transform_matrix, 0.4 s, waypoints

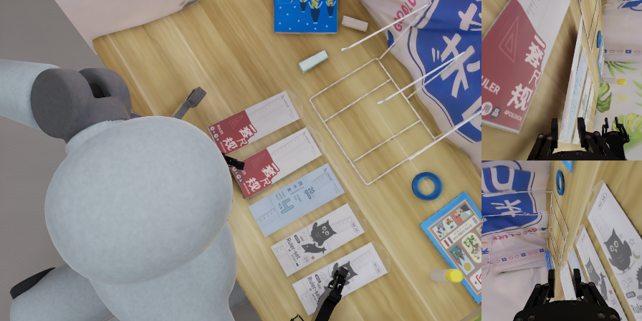R 267 -231 89, 81 51 -28, -23 -15 -96, 25. L 184 96 43, 69 -59 -42, 32 -27 91, 26. Camera 108 -74 1235, 8 14 -99, 88 -47 0
right matrix: 0.537 -0.232 0.811 0.267 -0.844 -0.155 0.514 -0.231 0.006 -0.960 -0.279 0.089; gripper: 0.025
left matrix: 0.648 0.315 0.693 0.184 0.761 -0.270 -0.589 0.096 0.001 0.910 -0.415 0.043; gripper: 0.026

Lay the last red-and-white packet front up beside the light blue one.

right matrix: 0.537 -0.232 0.811 0.267 -0.843 -0.155 0.514 -0.231 0.006 -0.960 -0.279 0.089; gripper: 0.026
left matrix: 0.648 0.440 0.621 0.175 0.761 -0.376 -0.529 0.105 0.001 0.816 -0.578 0.032
